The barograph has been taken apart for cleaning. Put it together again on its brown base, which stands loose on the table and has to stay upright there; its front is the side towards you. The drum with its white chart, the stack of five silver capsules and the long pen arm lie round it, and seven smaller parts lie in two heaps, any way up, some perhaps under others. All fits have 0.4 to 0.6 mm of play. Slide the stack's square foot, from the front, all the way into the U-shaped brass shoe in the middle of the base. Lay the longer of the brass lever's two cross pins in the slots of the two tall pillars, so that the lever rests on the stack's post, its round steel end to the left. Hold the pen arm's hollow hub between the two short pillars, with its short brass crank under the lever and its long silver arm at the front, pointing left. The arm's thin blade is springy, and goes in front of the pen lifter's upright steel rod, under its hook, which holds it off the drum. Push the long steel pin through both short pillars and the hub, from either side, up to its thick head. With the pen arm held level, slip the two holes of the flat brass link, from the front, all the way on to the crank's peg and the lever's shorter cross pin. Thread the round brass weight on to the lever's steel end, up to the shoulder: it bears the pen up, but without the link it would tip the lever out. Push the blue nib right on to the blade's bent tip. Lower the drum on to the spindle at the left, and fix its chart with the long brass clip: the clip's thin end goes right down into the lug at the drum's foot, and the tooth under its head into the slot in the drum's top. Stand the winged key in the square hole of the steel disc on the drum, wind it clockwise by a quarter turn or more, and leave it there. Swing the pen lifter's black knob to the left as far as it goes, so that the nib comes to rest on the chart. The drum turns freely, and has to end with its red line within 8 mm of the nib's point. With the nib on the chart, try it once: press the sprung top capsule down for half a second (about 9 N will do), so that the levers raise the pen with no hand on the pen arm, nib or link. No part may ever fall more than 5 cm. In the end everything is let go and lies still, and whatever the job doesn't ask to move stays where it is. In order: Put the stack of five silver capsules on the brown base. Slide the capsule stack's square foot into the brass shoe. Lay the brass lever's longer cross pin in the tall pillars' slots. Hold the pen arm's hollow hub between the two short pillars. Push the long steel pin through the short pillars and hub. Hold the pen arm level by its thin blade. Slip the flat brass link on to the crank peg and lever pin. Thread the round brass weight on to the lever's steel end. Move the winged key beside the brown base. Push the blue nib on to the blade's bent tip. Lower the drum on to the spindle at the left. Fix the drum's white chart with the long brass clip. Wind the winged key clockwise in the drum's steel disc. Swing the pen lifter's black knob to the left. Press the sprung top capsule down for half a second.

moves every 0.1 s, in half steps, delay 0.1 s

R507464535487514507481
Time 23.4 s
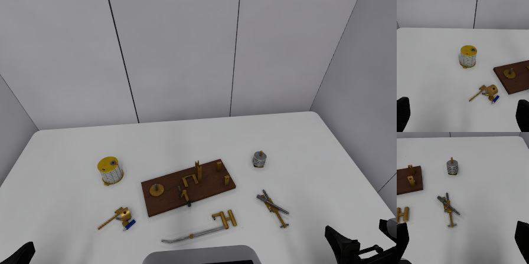C543 R567603296489553584599504510100 L420592283499547588600498503101

R515428571475528514481
R508414607469534518474
R499420626471532518482
R488450633473530512477
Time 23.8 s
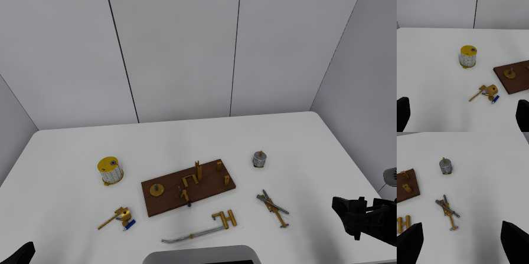C543 R568594306495567574599512496069 L420592283499547588600498503101

R482470637475532508484
R478492639478530504480
R472506638480528505487
R466524634484524503488
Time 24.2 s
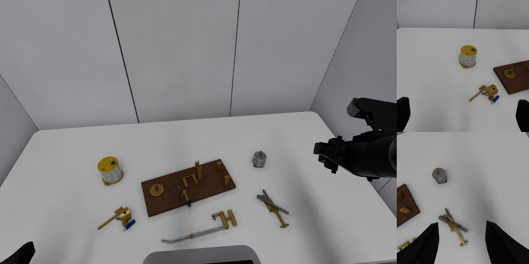C543 R565591328503579561596514476040 L420592283499547588600498503101

R464536630486524501493
R461550623488522499495
R461558617488522497500
R460570609490520497500
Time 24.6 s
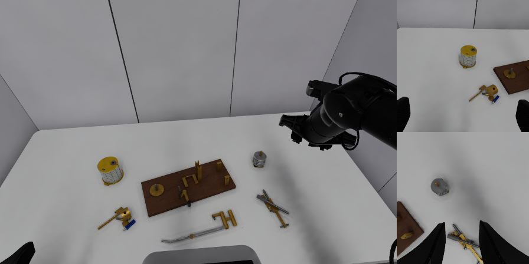C543 R559600349511586549592510462030 L420592283499547588600498503101

R458578603490518497500
R459586595492518495500
R459592589492518495500
R462598579494516494500
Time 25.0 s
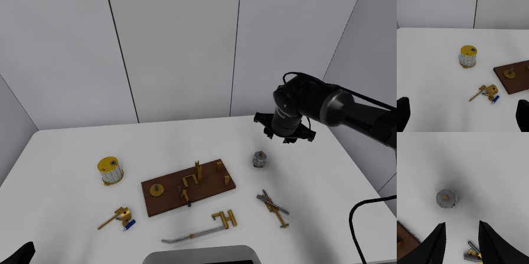C543 R552615365518590540587504451029 L420592283499547588600498503101

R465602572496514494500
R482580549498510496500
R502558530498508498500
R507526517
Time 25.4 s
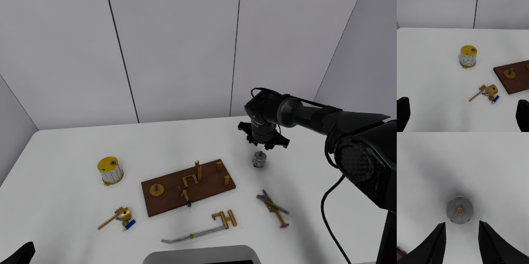C543 R547631373523591534583499444029 L420592283499547588600498503101

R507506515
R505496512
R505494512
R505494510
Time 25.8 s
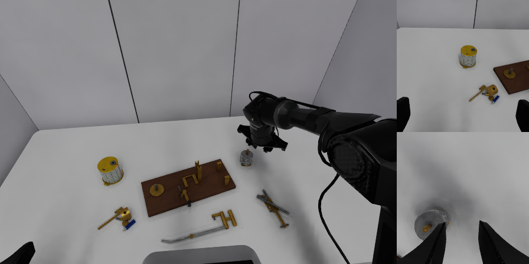C543 R547635374524592532582498443029 L420592283499547588600498503101

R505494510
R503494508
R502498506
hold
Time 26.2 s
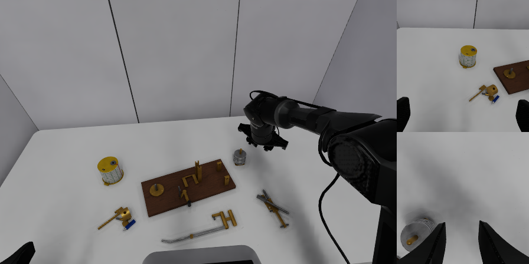C543 R548634375524591533582499443029 L420592283499547588600498503101

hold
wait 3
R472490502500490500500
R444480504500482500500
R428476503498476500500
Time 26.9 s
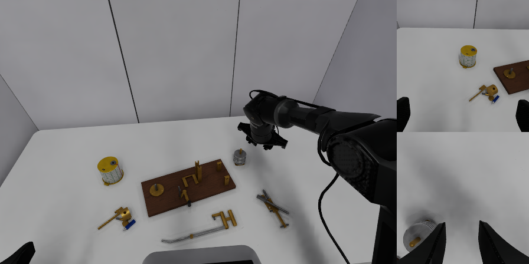C543 R547634376524591535583500444029 L420592283499547588600498503101

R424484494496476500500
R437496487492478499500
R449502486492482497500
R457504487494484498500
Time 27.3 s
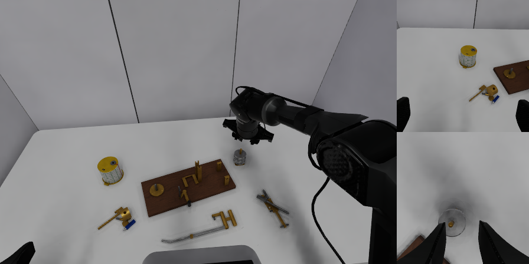C543 R535630378518590539590501455029 L420592283499547588600498503101

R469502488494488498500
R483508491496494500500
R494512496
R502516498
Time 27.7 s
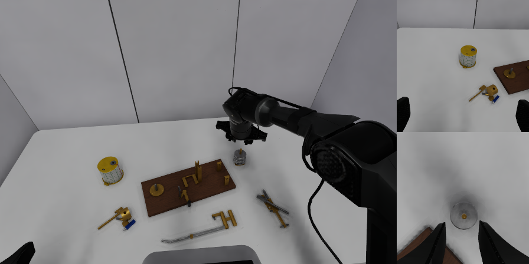C543 R531631378517591539592500460029 L420592283499547588600498503101

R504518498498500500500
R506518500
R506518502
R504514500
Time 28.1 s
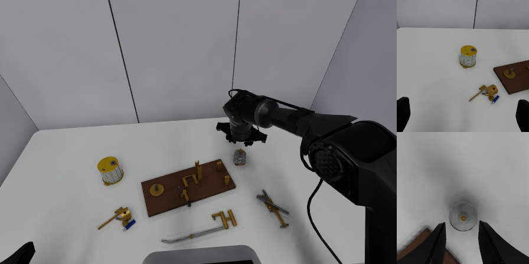C543 R531633378516591538592500461029 L420592283499547588600498503101

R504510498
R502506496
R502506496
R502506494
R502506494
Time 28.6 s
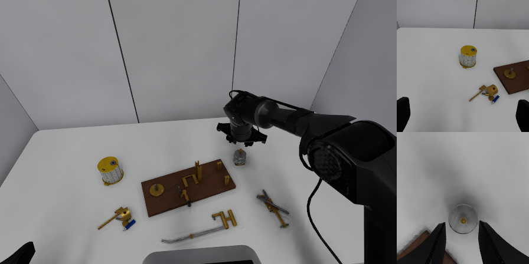C543 R532634378516591538592500460029 L420592283499547588600498503101

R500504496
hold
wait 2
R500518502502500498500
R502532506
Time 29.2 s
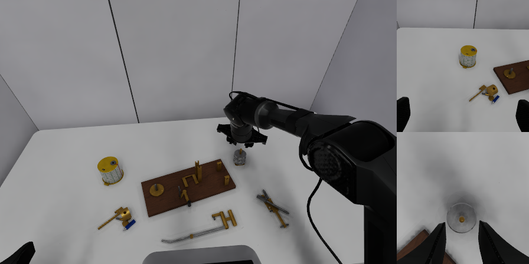C543 R532634378517591538592500461029 L420592283499547588600498503101

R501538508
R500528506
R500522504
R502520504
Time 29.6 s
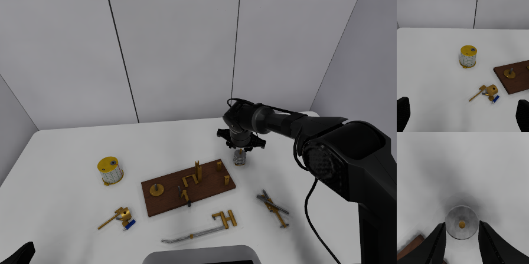C543 R532640379517591539592499461029 L420592283499547588600498503101

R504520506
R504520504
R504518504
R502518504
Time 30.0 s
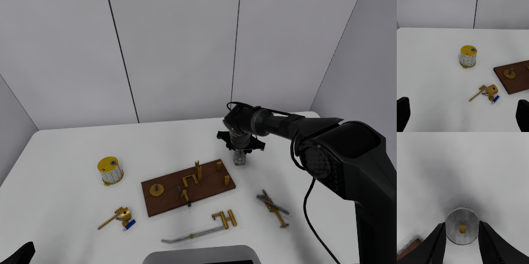C543 R532643379517591539592499461029 L420592283499547588600498503101

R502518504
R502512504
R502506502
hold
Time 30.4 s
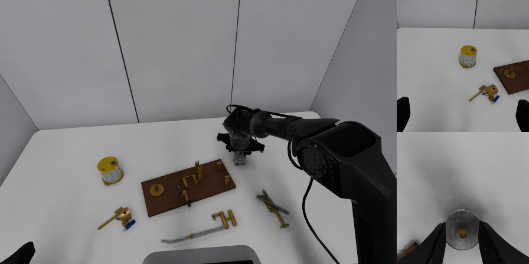C543 R532645380517591539592499461029 L420592283499547588600498503101

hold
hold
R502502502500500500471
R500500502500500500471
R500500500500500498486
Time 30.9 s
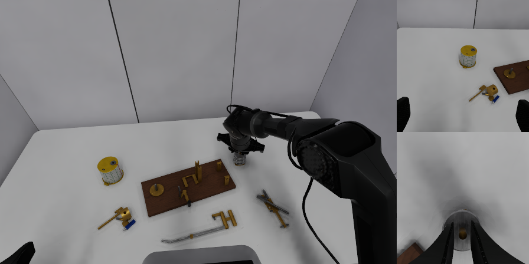C543 R533645380517591539592499461010 L420592283499547588600498503101

R500500500500500498494
R500500500500500500494
R500500500500500500494
hold
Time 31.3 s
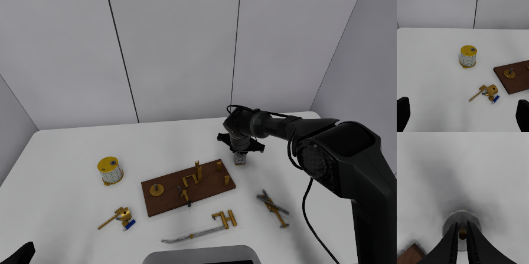C543 R533645380518590539592499461007 L420592283499547588600498503101

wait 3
R490466493
R483430487500498502494
R471410454500496502494
R461400425500494504494
R449408406502490502494
R445420400504488500494
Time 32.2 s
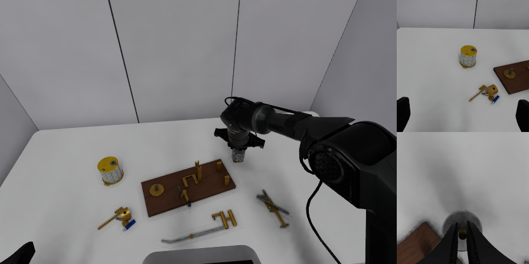C543 R529634373517590539593499463007 L420592283499547588600498503101

R437434397504488500494
R431442399504486502494
R423458400504486502494
R417472400502484502494
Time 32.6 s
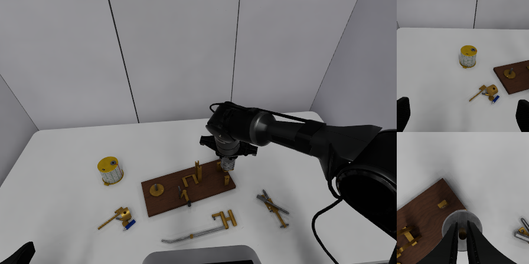C543 R519625359513590541595499470007 L420592283499547588600498503101

R408508409500484502494
R404538419498484502494
R413558457498488502494
R422570492496492502494
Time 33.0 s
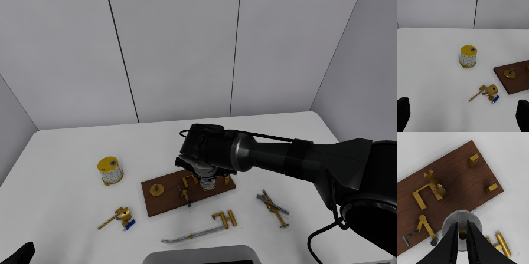C543 R502627342509590542598499481007 L420592283499547588600498503101

R447560538498498502494
R467546566500502502494
R484522551
R494502530
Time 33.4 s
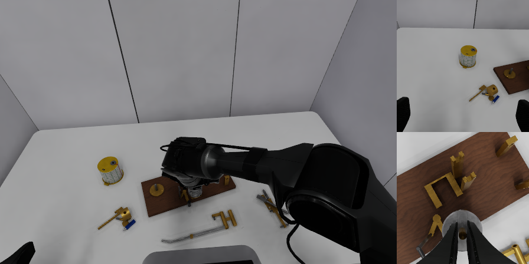C543 R494639346510591539598497482007 L420592283499547588600498503101

R495490510
R494486506
R494488504
R494488504
R494488504
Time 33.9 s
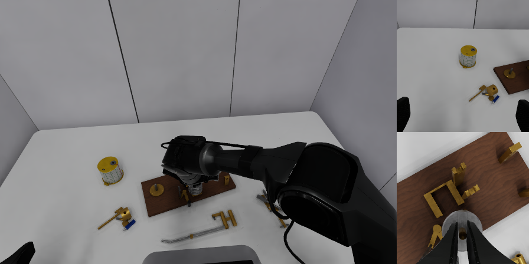C543 R494640348510591539598497482007 L420592283499547588600498503101

R496490502
R498492502
R500496500
R500498500
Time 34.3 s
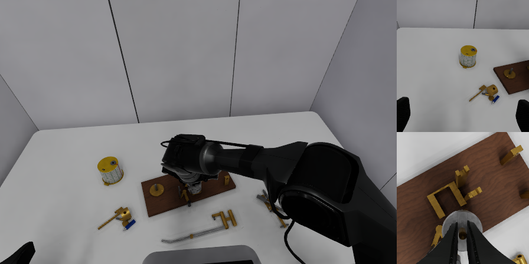C543 R493639348509591540598498482007 L420592283499547588600498503101

hold
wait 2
R500506496502500500494
R500512494504498498494
R501514492
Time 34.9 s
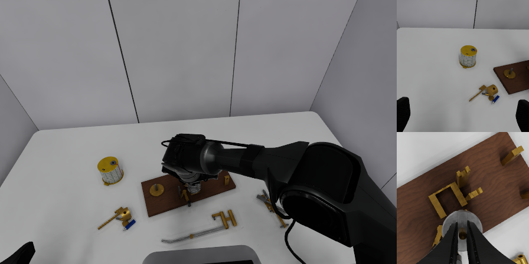C543 R493639348508591540598499482007 L420592283499547588600498503101

R500514494
R500514496
R498514496
R496514498
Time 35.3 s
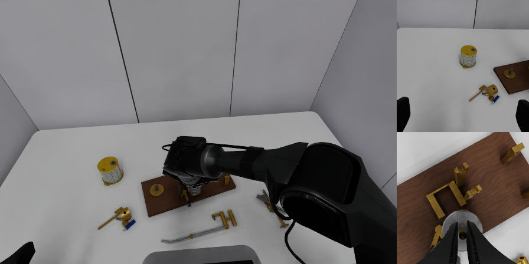C543 R494640348508591541598499482007 L420592283499547588600498503101

R498512498
R498510500500498498494
R498508500
R498508500
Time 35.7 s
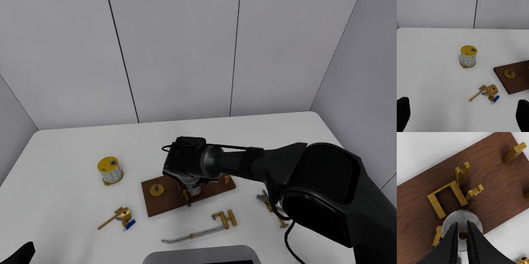C543 R493641348508591542598500482007 L420592283499547588600498503101

R498508498
R498508498
R498508498
R498508498
R500508498
R500506500
hold
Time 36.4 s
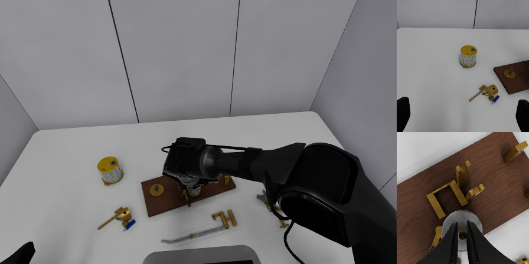C543 R493642348508591541598499483007 L420592283499547588600498503101

hold
hold
hold
R502500500500500500514
R500500498500500500510
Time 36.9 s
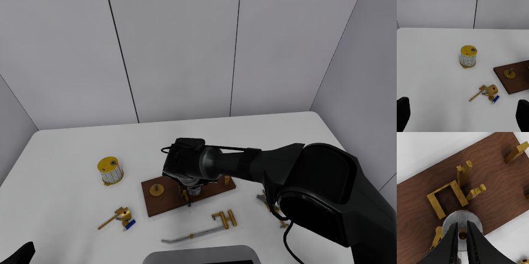C543 R493642348508590542599499483008 L420592283499547588600498503101

R500500498500500500506
hold
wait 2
R501474490498500502500
R501450480
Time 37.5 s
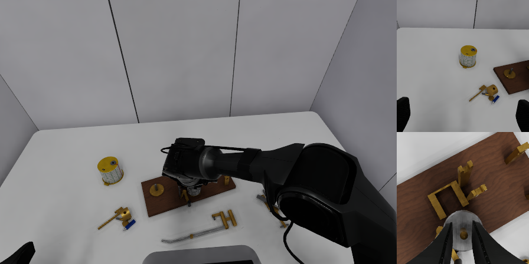C543 R493641348508590542599499483017 L420592283499547588600498503101

R511456439496476502492
R520476399494452500492
R529526408492434495489
R525562438492426499492
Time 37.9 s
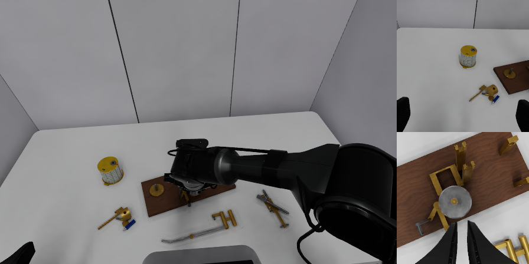C543 R495635338501591541600499499004 L420592283499547588600498503101

R510586495494442500500
R497594536496460502500
R489572545498478500500
R491552535500486498500
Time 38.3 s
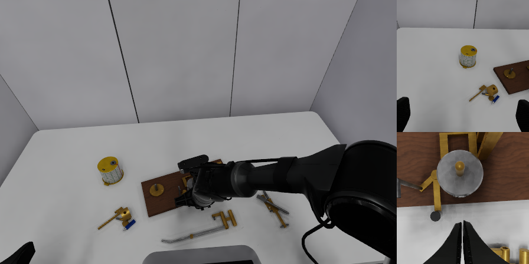C543 R497648336489593536596500529000 L420592283499547588600498503101

R493526518500494500500
R493512508
R496506504
R498504504
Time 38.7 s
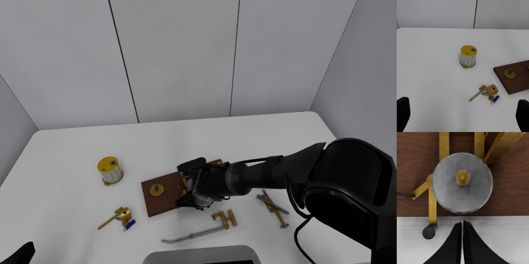C543 R497653338488593535594500533000 L420592283499547588600498503101

R500506504
R500506502
R500504502
R500504502
R500504502
hold
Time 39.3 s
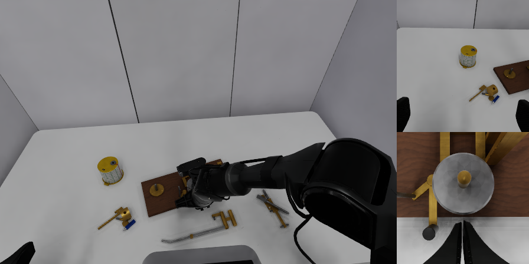C543 R496653338488593535594499533000 L420592283499547588600498503101

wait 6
R504502498498502498500
R508504497496504496500
R506502500496506496500
R506502506496506496500
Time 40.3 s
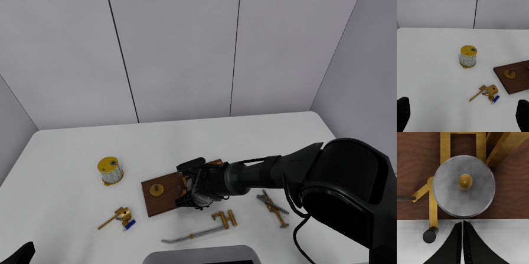C543 R496654339488593535594500533000 L420592283499547588600498503101

R506502504496504498500
R506502506
R506502506
R501502510
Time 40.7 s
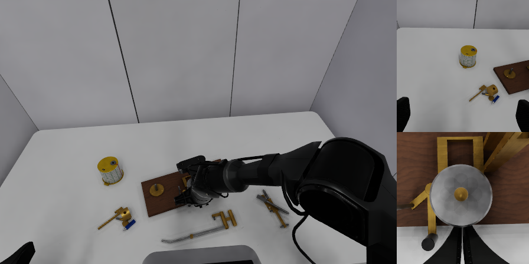C543 R496653340488593535595500531000 L420592283499547588600498503101

R501504510
R501504512
R501504512
R500500500500500500500
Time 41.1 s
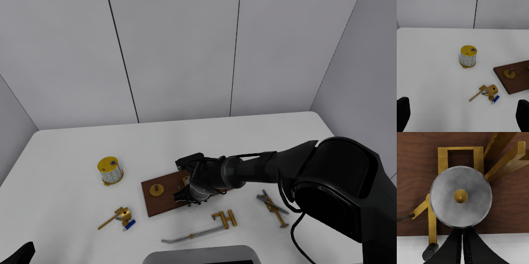C543 R495653343489593535595500531000 L420592283499547588600498503101

R500500500
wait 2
R500502500
R498504502
R495504508500498502500
R493502512502496502500
R497504514500498498500
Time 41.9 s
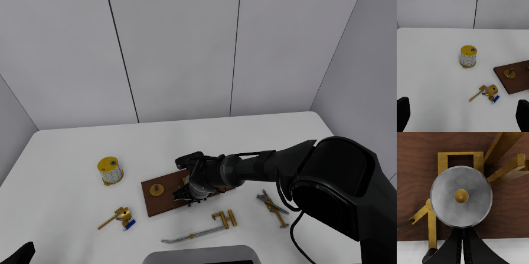C543 R495653344488593535595500532000 L420592283499547588600498503101

R501506514498500496500
R501506514
R503506514
R503506508
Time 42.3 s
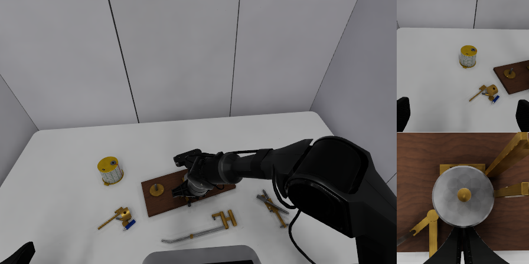C543 R493653347488593536594500533000 L420592283499547588600498503101

R503506510
R503506510
R503506510
R503506510
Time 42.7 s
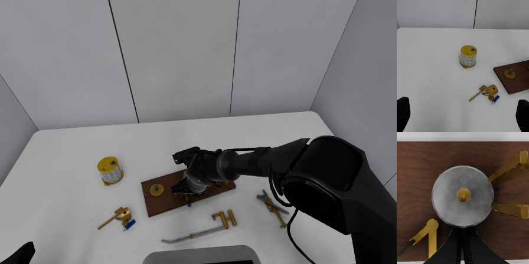C543 R493653349488593536594500533000 L420592283499547588600498503101

R501506510
R503506510
R500500500500500500500
hold
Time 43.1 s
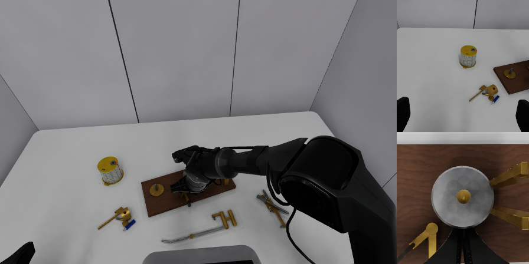C543 R493653349489593534595499532000 L420592283499547588600498503101

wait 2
R503488484502498500514
R504476468504496502506
R519456455500496500505
R530438452496498498500
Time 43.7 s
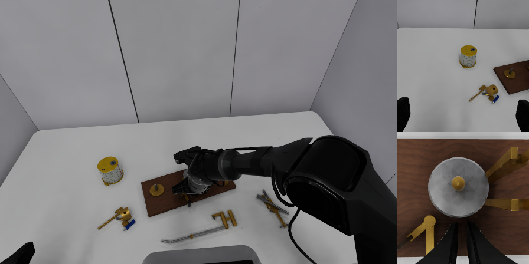C543 R494652347489593535594499533007 L420592283499547588600498503101

R576448472492502493506
R623468487487506489500
R651488489483508487500
R656494481483506487500
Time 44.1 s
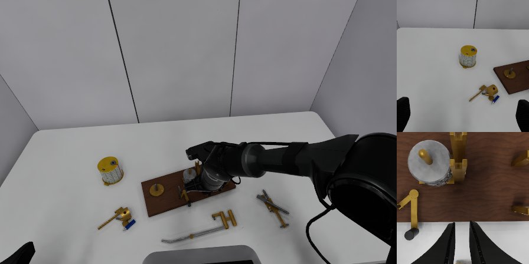C543 R506644344490594533595499532012 L420592283499547588600498503101

R645494467483504491500
R640496456482502493500
R635498442482502495500
R630502429482502495500
